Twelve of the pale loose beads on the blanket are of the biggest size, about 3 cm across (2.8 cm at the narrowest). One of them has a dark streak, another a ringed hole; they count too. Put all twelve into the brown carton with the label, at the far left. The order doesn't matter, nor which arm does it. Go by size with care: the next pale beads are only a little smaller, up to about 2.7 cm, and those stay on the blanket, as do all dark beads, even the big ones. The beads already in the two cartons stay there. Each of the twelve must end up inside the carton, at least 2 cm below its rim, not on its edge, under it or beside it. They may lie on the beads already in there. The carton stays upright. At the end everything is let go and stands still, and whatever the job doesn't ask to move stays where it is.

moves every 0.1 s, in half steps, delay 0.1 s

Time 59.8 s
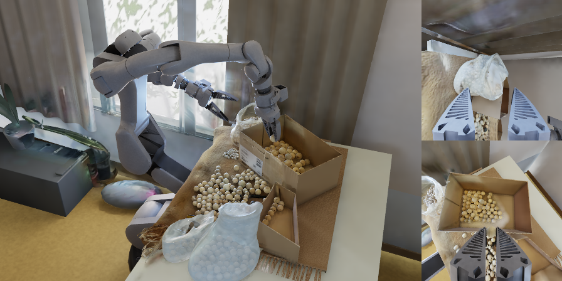C534 R562747617526596514558496418027e466658589 L525765702587538469534407485120e366726744

R575676575499490490500e549648557
R558692594501492490500e534658563
R531676583505496494500e517642560
R509622557e504596545
R500558524e500544520
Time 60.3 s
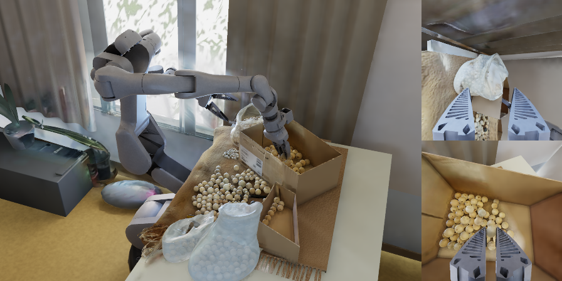C534 R579783635534592516562491422027e475690601 L525765702587538469534407485120e366726744

R499518508
R500506498
R500504496
R498504498
R498506496
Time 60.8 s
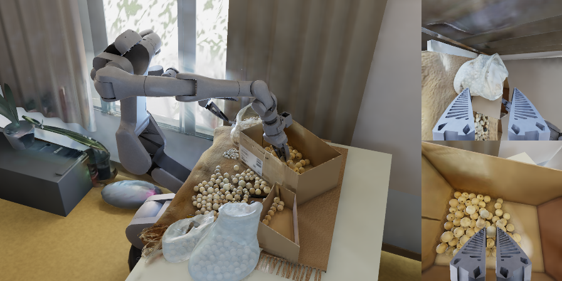C534 R579789639534592517562492422027e475695605 L525765702587538469534407485120e366726744

R500504496
hold
hold
hold
hold
R500500500500500498514
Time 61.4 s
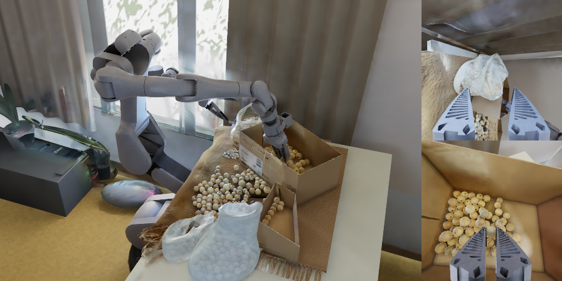C534 R579790639534592517562491422027e475695605 L525765702587538469534407485120e366726744

hold
R500498504502502500496
R501496506502502500492
R497498506
R496500502
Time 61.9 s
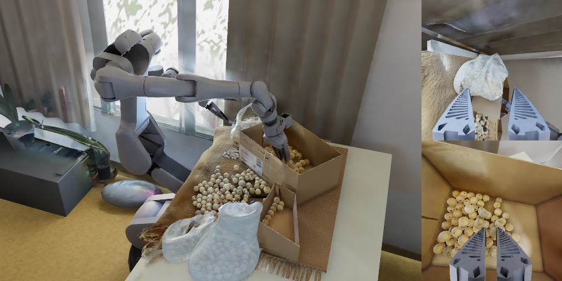C534 R579790638535592517562491422029e475695604 L525765702587538469534407485120e366726744

hold
hold
R492480495
R485458493
R478430480504508496500
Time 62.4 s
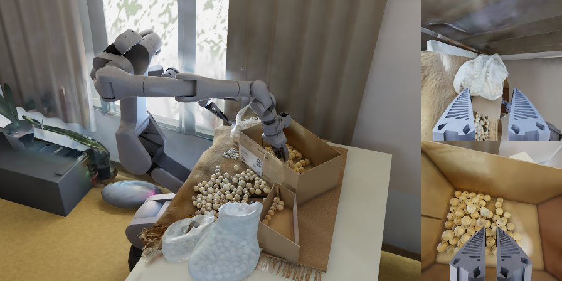C534 R577788639534592517562492422029e474693600 L525765702587538469534407485120e366726744

R472414471511516493500
R466410453515520491500
R463412444515522491500
R462416436515522491500
R462418434517522491500
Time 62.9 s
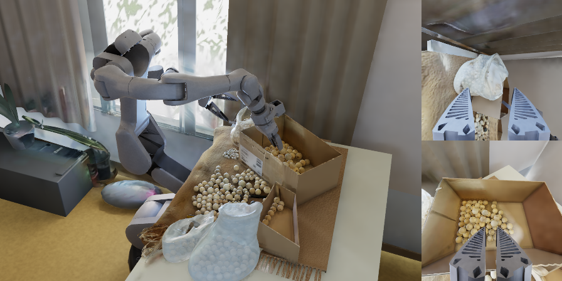C534 R569767632542588522549498413029e465682577 L525765702587538469534407485120e366726744

R466420433517522490500
R466420431517524490500
R464422428517524490500
R467424427517522490500
R465426424517522490500
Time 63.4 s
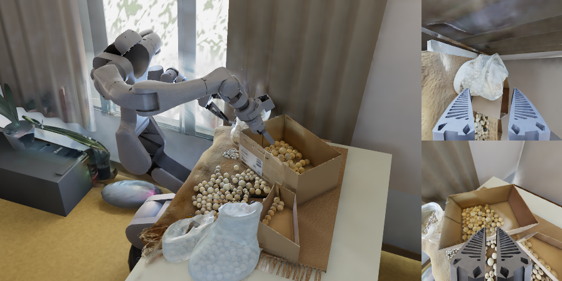C534 R558748616553581526532509406029e445679556 L525765702587538469534407485120e366726744

R465428422517524490500
R467434427517522490500
R470438431515520491500
R484464458509514495500
R499484484502506496500
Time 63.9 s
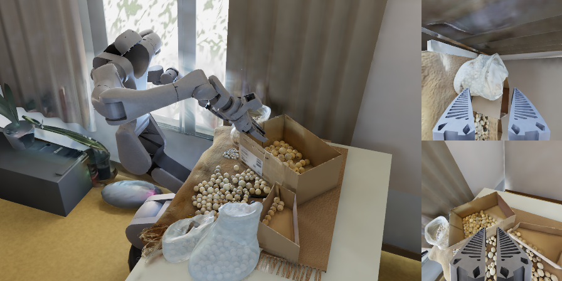C534 R549733599562574526516521403029e425680546 L525765702587538469534407485120e366726744

R502496500
R502496500
R502496498
R504496498
R504498498
hold
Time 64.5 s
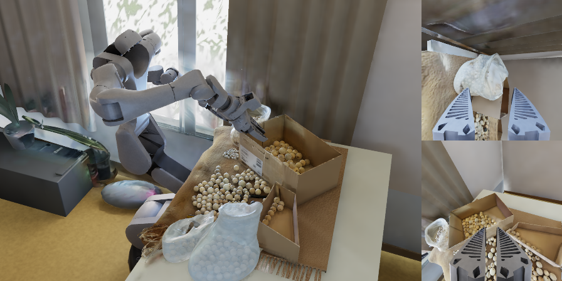C534 R549732599563573526515521403029e423680545 L525765702587538469534407485120e366726744

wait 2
R504514498e502502500
R516552497502504502500e506512501
R527604494502506502500e510524503
R529648495502506502500e512532503
R520670500e512536503
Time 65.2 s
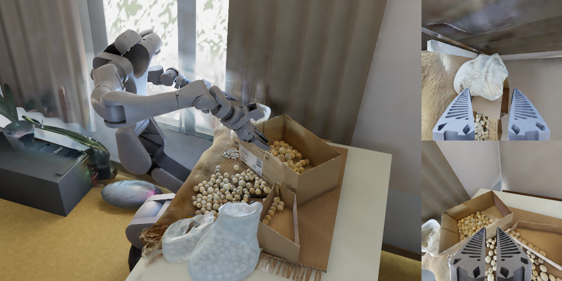C534 R553746597564573524512522403029e424683546 L525765702587538469534407485120e366726744

R506674505e512538505
R491668509498496500500e510538505
R476646516498494498500e508532505
R472612520498492498500e504524502
R478566516500494498500e502516502
